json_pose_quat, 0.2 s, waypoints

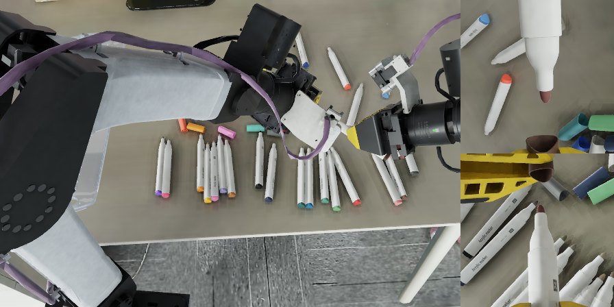R 279 -32 102, 26 76 -60, 70 -58 -42, 11. L 331 39 101, 43 -58 -69, -54 45 -71, 11. Camera -79 110 606, 52 8 -85, 8 -100 -4
{"right": {"position": [0.279, -0.032, 0.102], "rotation": [0.351, -0.843, -0.298, -0.278], "gripper": 0.011}, "left": {"position": [0.331, 0.039, 0.101], "rotation": [0.092, -0.359, 0.848, -0.380], "gripper": 0.011}}

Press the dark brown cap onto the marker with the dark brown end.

{"right": {"rotation": [0.349, -0.843, -0.297, -0.282], "gripper": 0.000}, "left": {"position": [0.327, 0.041, 0.100], "rotation": [0.092, -0.360, 0.847, -0.380], "gripper": 0.000}}
